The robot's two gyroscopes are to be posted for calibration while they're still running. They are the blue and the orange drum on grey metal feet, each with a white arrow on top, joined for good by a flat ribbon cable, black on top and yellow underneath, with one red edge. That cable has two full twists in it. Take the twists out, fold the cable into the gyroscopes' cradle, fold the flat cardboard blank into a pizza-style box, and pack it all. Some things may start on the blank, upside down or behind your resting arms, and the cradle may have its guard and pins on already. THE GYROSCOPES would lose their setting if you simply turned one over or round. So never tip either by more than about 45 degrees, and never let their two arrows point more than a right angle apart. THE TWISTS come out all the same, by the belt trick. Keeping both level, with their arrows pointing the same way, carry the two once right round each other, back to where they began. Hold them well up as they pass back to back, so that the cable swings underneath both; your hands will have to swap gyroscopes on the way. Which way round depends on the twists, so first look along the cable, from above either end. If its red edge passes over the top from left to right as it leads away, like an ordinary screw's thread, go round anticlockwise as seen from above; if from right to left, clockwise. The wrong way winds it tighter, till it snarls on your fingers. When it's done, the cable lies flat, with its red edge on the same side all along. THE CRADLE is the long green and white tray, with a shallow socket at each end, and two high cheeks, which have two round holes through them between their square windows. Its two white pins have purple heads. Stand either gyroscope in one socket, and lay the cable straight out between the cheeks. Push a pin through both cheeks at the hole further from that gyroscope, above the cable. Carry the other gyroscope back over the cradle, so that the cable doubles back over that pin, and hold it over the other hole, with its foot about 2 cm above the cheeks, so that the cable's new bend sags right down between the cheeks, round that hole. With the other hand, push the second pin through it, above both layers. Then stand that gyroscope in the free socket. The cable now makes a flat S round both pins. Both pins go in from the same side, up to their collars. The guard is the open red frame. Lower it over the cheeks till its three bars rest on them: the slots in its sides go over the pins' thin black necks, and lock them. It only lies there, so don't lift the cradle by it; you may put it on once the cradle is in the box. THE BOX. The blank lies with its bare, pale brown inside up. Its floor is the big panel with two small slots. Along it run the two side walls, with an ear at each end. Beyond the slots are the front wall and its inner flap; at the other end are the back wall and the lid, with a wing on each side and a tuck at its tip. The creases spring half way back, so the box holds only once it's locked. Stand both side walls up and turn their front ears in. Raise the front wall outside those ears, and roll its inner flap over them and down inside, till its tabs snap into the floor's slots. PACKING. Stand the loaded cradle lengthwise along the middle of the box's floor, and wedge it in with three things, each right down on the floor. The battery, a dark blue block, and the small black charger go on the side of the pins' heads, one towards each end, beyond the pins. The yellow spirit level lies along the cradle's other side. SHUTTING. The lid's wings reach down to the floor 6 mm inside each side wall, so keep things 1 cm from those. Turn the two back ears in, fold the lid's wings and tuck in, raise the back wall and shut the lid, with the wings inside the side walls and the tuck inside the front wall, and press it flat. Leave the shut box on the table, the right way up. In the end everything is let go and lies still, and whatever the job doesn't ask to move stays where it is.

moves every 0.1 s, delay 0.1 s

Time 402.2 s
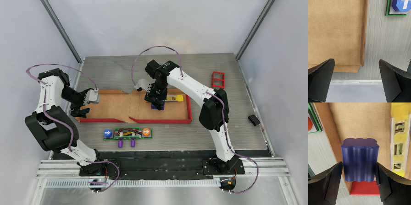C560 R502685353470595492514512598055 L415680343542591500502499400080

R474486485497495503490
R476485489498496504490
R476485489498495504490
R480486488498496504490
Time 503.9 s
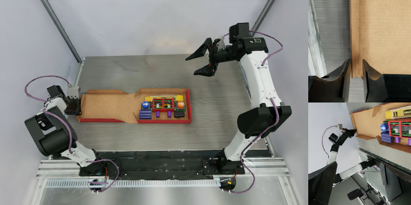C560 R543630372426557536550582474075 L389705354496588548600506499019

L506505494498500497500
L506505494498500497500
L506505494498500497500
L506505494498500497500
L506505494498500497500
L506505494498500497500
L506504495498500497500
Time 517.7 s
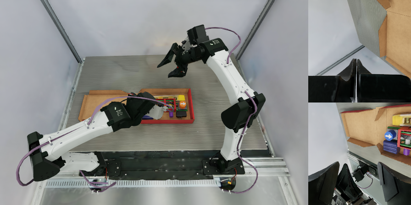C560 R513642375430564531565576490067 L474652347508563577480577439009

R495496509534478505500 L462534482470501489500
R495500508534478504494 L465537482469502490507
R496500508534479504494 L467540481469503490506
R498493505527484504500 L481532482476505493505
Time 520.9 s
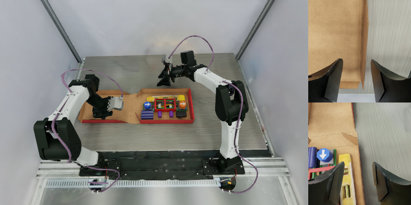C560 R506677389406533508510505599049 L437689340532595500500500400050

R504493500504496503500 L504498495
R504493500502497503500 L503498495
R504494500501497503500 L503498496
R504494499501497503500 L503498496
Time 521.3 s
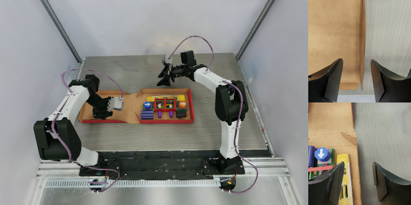C560 R506676389406533508509502600048 L437689340533595499500499400050

R505495499501497503500 L503498496
R505496499501497503500 L503498496
R505496499501497503500 L503498496
R505496499500497503500 L502498497
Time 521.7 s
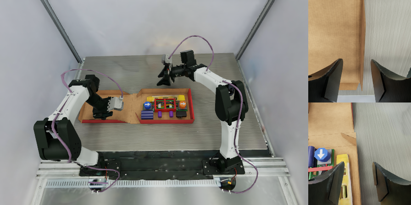C560 R506676389406533508509502600048 L437689340533594499500499400050

R505496499500497503500 L502499497
R505496499500497503500 L501499498
R505496499501497503500
R505496499501497503500
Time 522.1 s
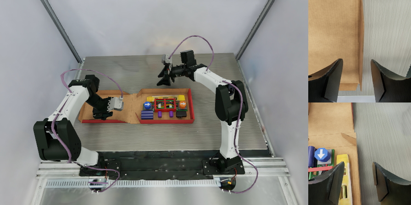C560 R506676389406532507508502600048 L438688339534594499499499400050

R504496499501498502500
R503497499
R502497498
R502497498
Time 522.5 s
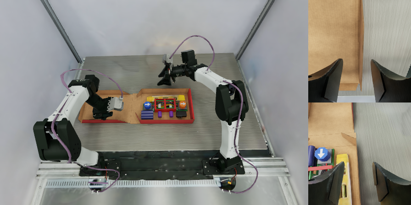C560 R506676389405532507508502600048 L438688339534594499499499400050

R502497498
R502497498
R502497498
R502497499
R502498499
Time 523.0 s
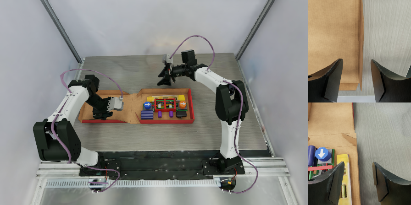C560 R506675389405531506507501600048 L438688339534594499499499400050

R502498499
hold
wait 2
L503509497500500500496
L506517494
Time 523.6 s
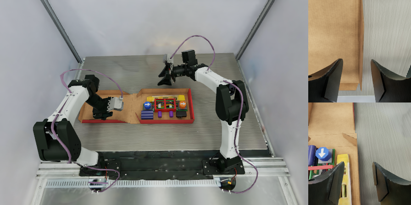C560 R507675389405531506506501600048 L438688339534594499499499400049

L507525494500500500489
L505525500501499500491
L502519506503498500494
L501516509503497500491
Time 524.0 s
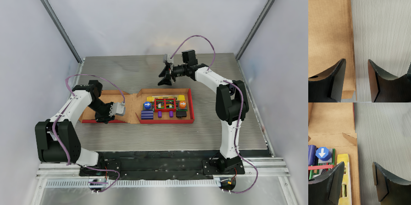C560 R507675389405531506506502600048 L439695335534594496497497400038

L501516508503497500492
L501515507502497500494
L501515506
L501514506
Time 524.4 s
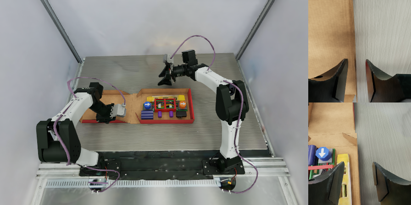C560 R507675389405531506506502600048 L439698336534594498498499400031

L501512506
L501510504
L501508504499498500484
L500507503499498500484
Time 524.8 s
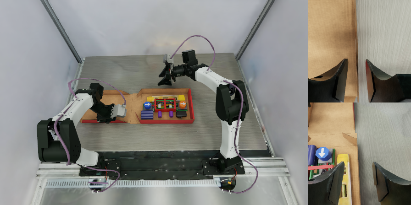C560 R507675389405531506506502600048 L439699337534594500498501400026

L500507503498498500474
L501507503498498500484
L501507504495498500492
L501507505492499500500
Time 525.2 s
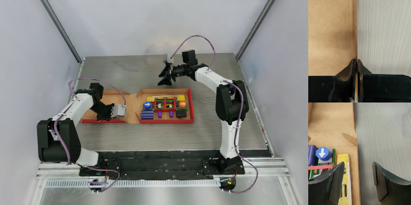C560 R507675389405531506506502600048 L439700337534594500498501400002

L501507505489499500500
L501507505488499500500
L501507504491499500499
L501507503494499500499
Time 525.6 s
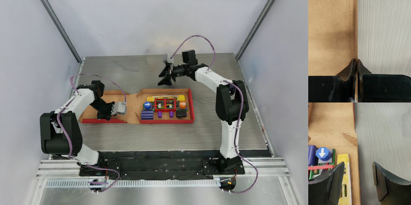C560 R507675389405531506506502600048 L439700338534594491499491400002

L501507502497500500499
L501507502
L501507502
L501507502
L501507502
L500507501
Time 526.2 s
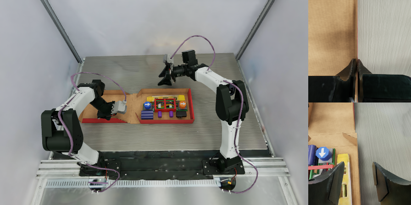C560 R507675389405531506506502600048 L439700338534594491499490400002

L500507502
L501507501
L500503502498499500529
L500499502498499500529
L500480502498499500524
L500458503
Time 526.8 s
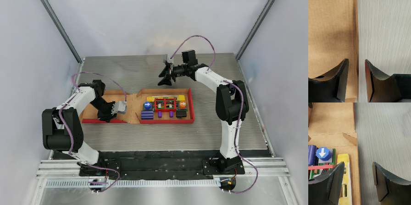C560 R507675389405531506506502600048 L440700338534593489499488401030

L496452506502496499500
L493455505503492498500
L486471503503485496500
L480481507505480494500
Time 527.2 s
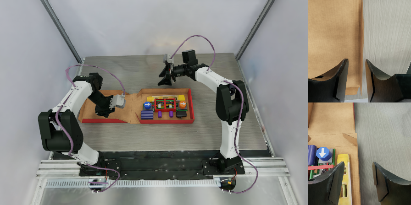C560 R507675389405530506506502600048 L439688341536593493502492400030

L476488513507476493500
L477491518509475493500
L478492522512474493500
L479495524512474493500
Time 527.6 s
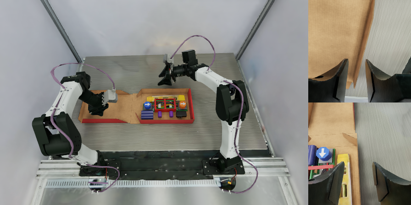C560 R507675389405530506506502600048 L431686344542591507524496403030

L478496523512473493500
L477496525512473493500
L476496526513473493505
L476495527514473493505
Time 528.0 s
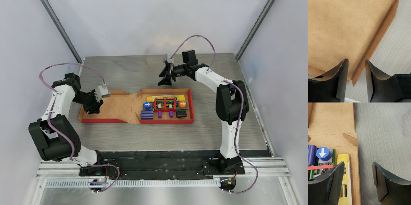C560 R507675389405530506506502600048 L425686349543587524547501412031

L475494527514473493505
L474493528514473493500
L473492529514473493500
L473492529515473493500
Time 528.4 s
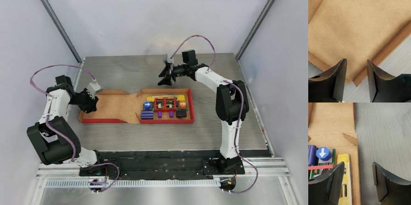C560 R507675389405530506506502600048 L418687354541581542568504426035

L472492529515473493500
L471490529516472493500
L470488530516472494500
L469487530516472494500
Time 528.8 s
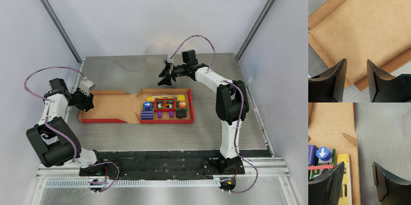C560 R507675389405530506506502600048 L411688359534575557584504446035

L468488529517472494500
L465490528517472495500
L464494525517472495505
L464495523516473497505
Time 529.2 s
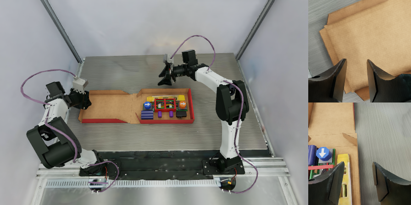C560 R507675389405530506506502600048 L405690364524567570595500467037

L466495520514477499500
L468495517512480501500
L469496514511483502500
L471499511509484502500
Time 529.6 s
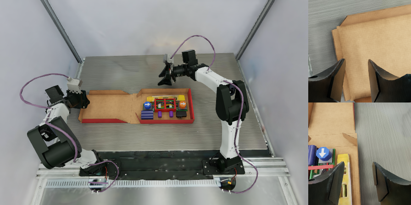C560 R507675389405530506506502600048 L401691367515560578598498482040

L473501509508486502500
L475502508507487502500
L475501508507488502500
L475501507506487502500
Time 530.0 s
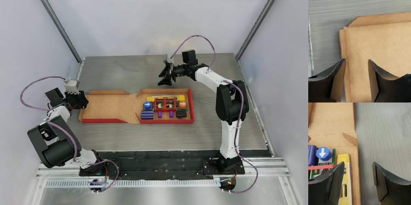C560 R507675389405530506506502600048 L398693367511558581599496490040

L476500507506488503500
L479498506505490503500
L481496506504492504500
L482495505504493504500
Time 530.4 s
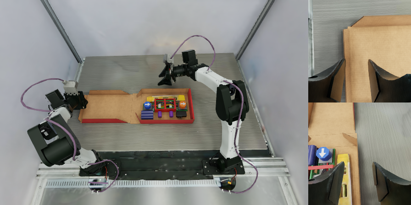C560 R507675389405530506506502600048 L396694368508556582600495494040

L482496505504493504500
L483495505504493504500
L483496505504493504500
L484497504503494504500
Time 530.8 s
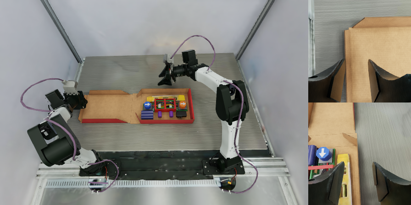C560 R507675389405530506506502600048 L396693368507556583600496494040

L484497504503494504500
L484497503503494504500
L484497503503494504500
L484497503503494504500
L484497503503494504500
L484497503503494504500
L486497503503494503500
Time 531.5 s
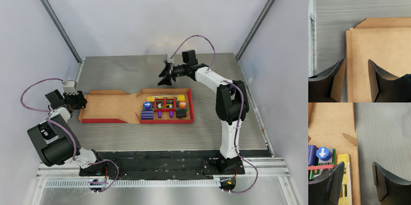C560 R507675389405530506506502600048 L395693368505555583600497496040

L490497504502496502500
L494498503502498501500
L497498503
L497498502
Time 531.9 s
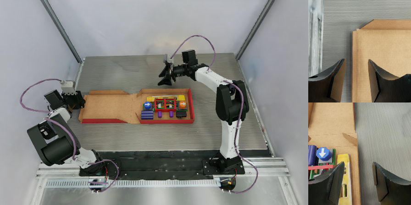C560 R507675389405530506506502600048 L392693368502554584600498499040

L498497502
L499498502
L499498502
L499498502
L499498502
L499498502
L499498502
L499506501
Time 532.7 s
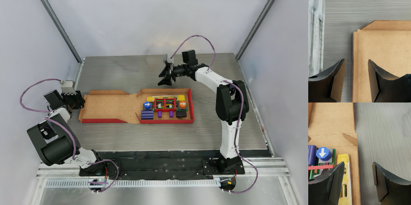C560 R507675389405530506506502600048 L392693369502554584600498499040

L499514501
L500522500
L500523500
L499514502
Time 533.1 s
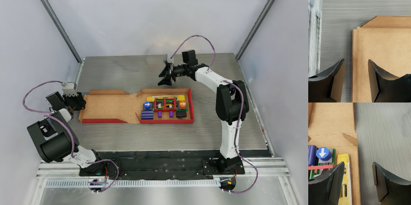C560 R507675389405530506506502600048 L393700368502555583600497499040

L498508504502500502494
L497505504502500502494
L498507503502500502495
L500509501501500501495
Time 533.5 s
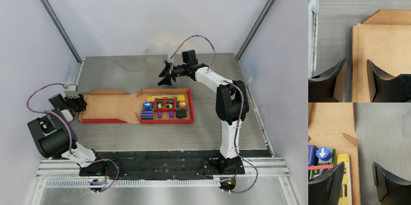C560 R507675389405530506506502600048 L392703369502554584600498499035

L500509501
L500506501
L500503502
hold
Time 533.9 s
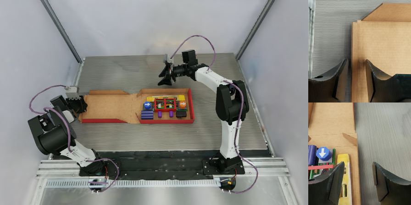C560 R507675389405530506506502600048 L392706369501554584600498500031

hold
hold
L502500500500500500491
L503500500500500500491
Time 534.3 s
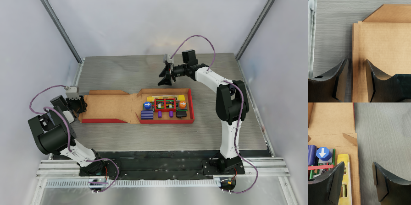C560 R507675389405530506506502600048 L392705369501554584600499500028

L503500500500500500484
L503500500500500500490
L502499500500500500489
L503498500500501500495
